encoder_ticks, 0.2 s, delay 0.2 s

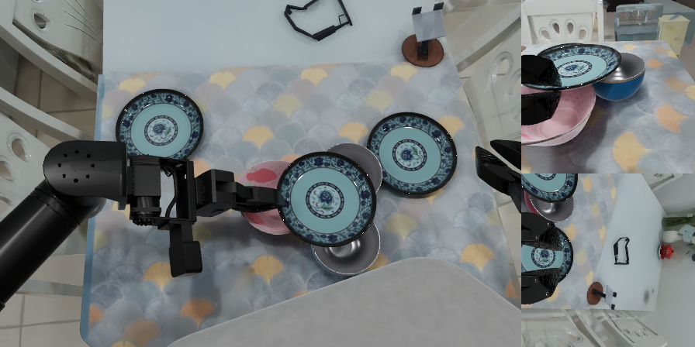R joints 21 -13 -30 -154 1 71 46, 387 -335 238, 80 21 -56, 28 -96 3, 22. L joints -38 39 -56 -85 -54 -50 -20, 374 -23 87, 0 -80 -60, 1 60 -80, 5. Camera 146 28 870, 34 -3 -94, -8 -100 0
2284,1899,1704,299,2055,2854,2572,22,1617,2489,1406,1085,1428,1480,1824,5

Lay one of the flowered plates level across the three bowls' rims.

2284,1899,1704,299,2055,2854,2572,22,1620,2489,1405,1083,1424,1483,1827,15
